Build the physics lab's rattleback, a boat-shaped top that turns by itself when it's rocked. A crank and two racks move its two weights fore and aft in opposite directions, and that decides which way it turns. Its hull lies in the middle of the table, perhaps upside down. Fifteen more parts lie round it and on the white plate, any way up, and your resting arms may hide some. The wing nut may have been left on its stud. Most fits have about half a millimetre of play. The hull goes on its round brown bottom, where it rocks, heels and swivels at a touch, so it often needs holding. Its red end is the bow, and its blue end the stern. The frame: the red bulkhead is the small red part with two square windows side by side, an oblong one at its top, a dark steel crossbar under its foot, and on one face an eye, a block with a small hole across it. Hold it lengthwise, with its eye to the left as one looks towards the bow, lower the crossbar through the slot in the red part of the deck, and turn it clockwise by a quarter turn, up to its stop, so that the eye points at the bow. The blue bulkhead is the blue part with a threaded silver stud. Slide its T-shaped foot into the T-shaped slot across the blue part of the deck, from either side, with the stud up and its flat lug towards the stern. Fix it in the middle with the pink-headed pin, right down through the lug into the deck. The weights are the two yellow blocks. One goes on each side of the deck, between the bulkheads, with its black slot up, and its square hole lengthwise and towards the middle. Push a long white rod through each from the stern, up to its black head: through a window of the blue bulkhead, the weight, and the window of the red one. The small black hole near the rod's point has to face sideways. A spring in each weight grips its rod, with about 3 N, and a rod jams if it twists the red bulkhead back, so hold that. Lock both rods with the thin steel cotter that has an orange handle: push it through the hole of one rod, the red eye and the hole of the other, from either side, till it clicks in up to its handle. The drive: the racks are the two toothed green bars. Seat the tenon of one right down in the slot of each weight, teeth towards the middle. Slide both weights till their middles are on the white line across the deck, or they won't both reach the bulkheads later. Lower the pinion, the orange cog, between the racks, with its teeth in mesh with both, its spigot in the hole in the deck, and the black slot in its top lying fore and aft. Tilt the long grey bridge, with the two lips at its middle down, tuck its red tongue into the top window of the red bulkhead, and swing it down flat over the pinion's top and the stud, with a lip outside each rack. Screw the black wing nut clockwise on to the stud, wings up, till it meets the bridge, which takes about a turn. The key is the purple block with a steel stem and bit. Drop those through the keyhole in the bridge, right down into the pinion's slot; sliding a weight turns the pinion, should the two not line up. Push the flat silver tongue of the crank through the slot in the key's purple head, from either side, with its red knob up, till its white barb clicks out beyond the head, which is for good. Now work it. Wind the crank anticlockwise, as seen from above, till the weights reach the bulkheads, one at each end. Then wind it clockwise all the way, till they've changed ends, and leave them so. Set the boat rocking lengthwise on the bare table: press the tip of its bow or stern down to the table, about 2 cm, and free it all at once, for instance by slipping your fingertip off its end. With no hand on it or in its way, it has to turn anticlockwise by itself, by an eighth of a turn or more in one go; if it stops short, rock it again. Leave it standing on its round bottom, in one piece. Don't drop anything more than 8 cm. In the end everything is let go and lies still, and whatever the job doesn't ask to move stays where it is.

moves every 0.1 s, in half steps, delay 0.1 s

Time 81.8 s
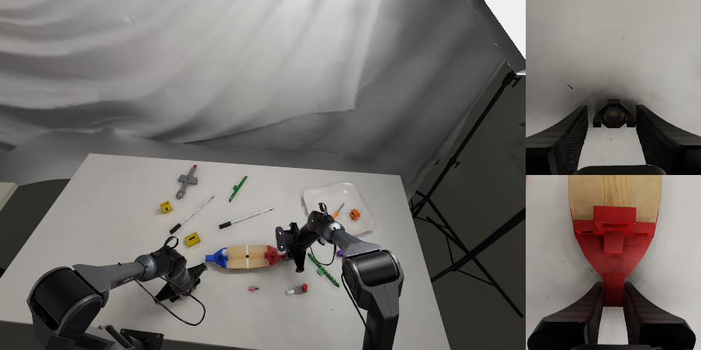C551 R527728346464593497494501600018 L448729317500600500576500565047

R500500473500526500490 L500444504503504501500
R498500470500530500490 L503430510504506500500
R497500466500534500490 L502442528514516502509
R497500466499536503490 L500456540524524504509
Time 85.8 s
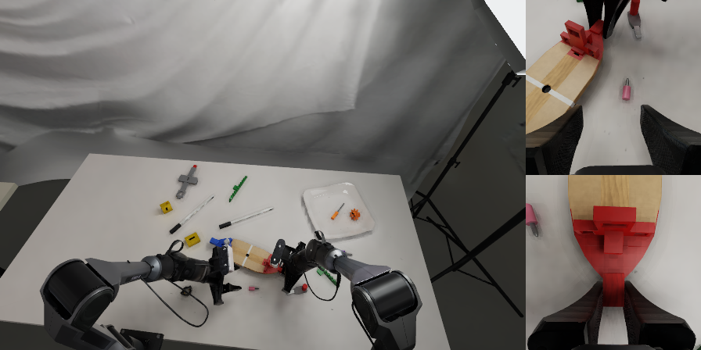C551 R524728333466593513537501593018 L489717323569572508512500401056

L519502493503516496500
L521502497503512496500
L521502498503510496500
L521500498502508495500
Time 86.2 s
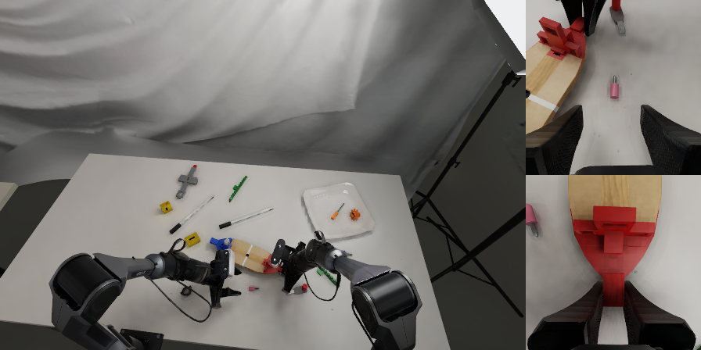C551 R524728333466593513537501593018 L490720320569572501503499400056

L523498497502508495500
L523498497502508495500
L521496501502506495500
L518492505502504495500
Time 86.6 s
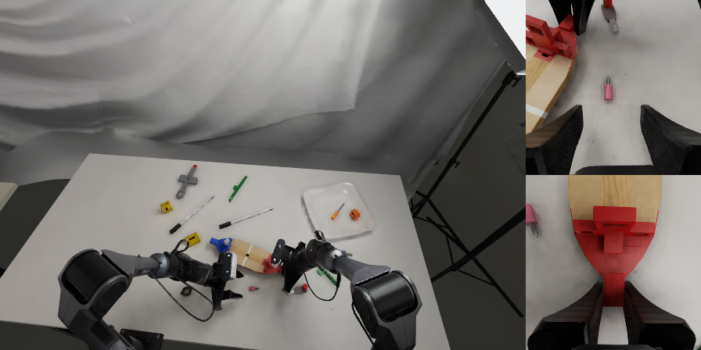C551 R524728333466593513537501593018 L492722319570572498499498400056

L514488506
L514486506
L512488507
L512488507
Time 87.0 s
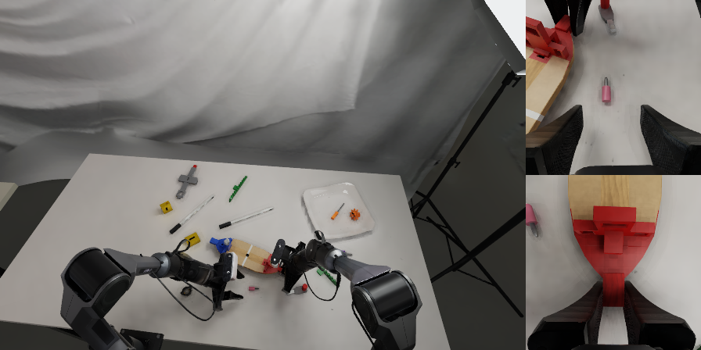C551 R524728333466593513537501593018 L492722318570571497498497400056

L510490506
L506492504
L504496503
hold
